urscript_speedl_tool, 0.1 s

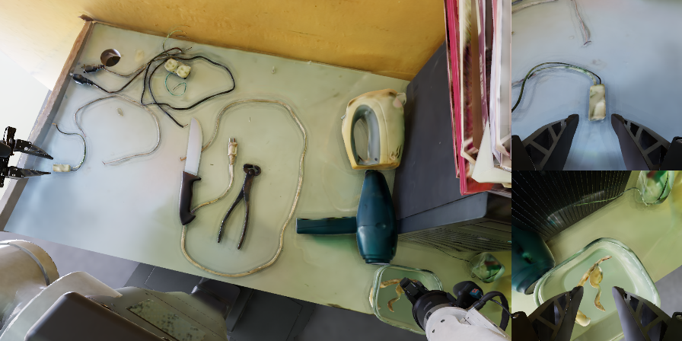R 338 728 -76, 21 95 22, 71 1 -70, 34. L -550 814 235, 61 79 -2, -4 0 -100, 36. Camera 842, 0 97 26, 100 0 0

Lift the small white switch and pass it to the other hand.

speedl(in_tool([0.000, 0.000, 0.000, 0.00, 0.00, 0.00]), a=5) # right
rq_move(146) # right
speedl(in_tool([0.003, 0.004, 0.007, 0.00, 0.00, 0.00]), a=5) # left
rq_move(147) # left
